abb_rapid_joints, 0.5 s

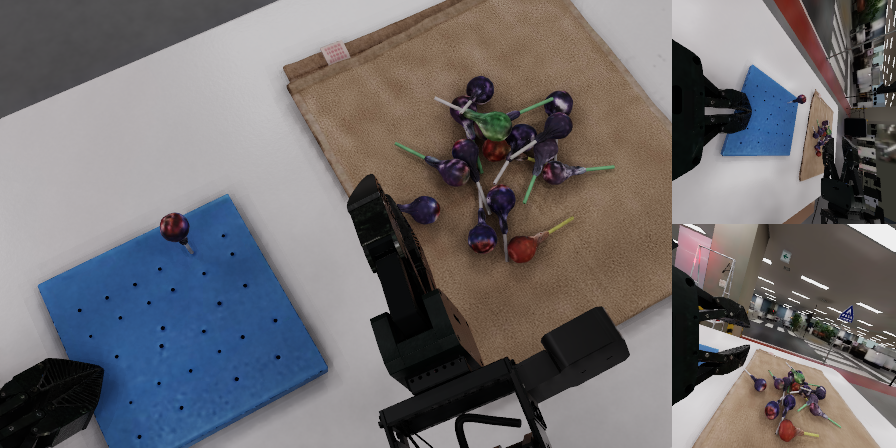R joints 10 -1 34 -100 -58 -39 -24, 490 -131 125, 96 -21 -16, -23 -33 -91, 35. L joints -20 42 -29 -87 12 16 -52, 489 145 27, 28 -73 -62, -94 -34 -3, 0. Camera 236 38 745, 36 -19 -91, -46 -89 0
T_ROB_R: MoveAbsJ [9.6,-0.8,33.5,-99.8,-57.8,-39.2,-23.7], vmax, fine, tool0;
T_ROB_R: g_MoveTo 35.2;
T_ROB_L: MoveAbsJ [-20.1,41.6,-29.4,-86.6,11.8,15.9,-52.3], vmax, fine, tool0;
T_ROB_L: g_MoveTo 0.0;

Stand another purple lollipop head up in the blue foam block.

T_ROB_R: MoveAbsJ [0.5,-1.1,31.1,-118.5,-75.9,-50.4,-65.1], vmax, fine, tool0;
T_ROB_R: g_MoveTo 36.0;
T_ROB_L: MoveAbsJ [-19.7,41.7,-29.9,-85.6,11.1,16.2,-52.0], vmax, fine, tool0;
